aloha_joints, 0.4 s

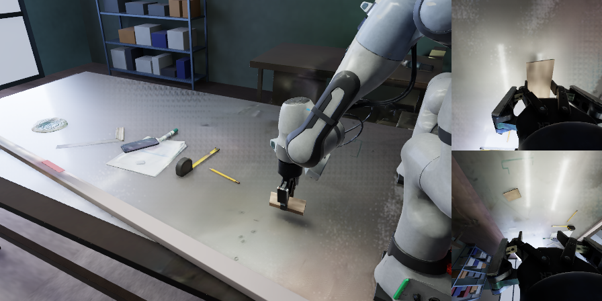R joints -2 -62 -8 -159 -3 126 -5, 353 -344 407, 47 1 -88, 1 100 2, 88. L joints 29 -2 -44 -160 -3 158 -15, 361 196 67, -2 1 -100, -4 100 1, 60. Camera 119 1011 728, 43 -75 -49, -87 -50 0
[0.509, -0.029, -0.775, -2.794, -0.056, 2.764, -0.259, 0.68, -0.041, -1.079, -0.132, -2.770, -0.061, 2.199, -0.090, 1.00]

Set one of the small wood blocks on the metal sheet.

[0.570, -0.053, -0.682, -2.811, -0.083, 2.777, -0.080, 0.22, -0.041, -1.079, -0.132, -2.770, -0.061, 2.199, -0.090, 1.00]
